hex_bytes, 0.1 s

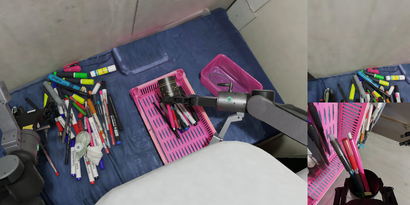R 55 781 298, -94 29 20, -34 -85 -40, 57. L -317 694 243, -21 61 76, 96 -3 29, 70. Camera 906, 0 94 34, 100 0 0

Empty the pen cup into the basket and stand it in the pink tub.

7DB8567E37B2799745C77800800800800800800000
